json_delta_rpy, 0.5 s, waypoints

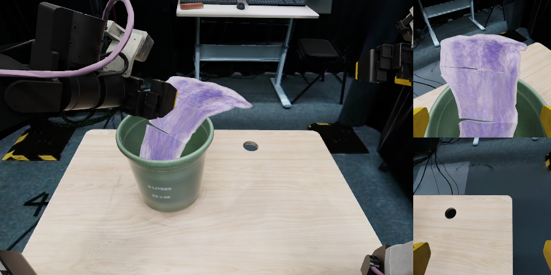R 333 -372 320, 75 19 -64, 11 -98 -16, 94. L 288 105 310, 78 -46 -42, -51 -86 0, 93. Camera -168 9 563, 77 -3 -63, -2 -100 2

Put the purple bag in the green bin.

{"right": {"position": {"x": -0.1, "y": 0.0, "z": 0.2}}, "left": {"position": {"x": -3.2, "y": 2.2, "z": 6.5}, "rotation": {"roll": 0.4, "pitch": -0.4, "yaw": 0.3}, "grip": 1.00}}
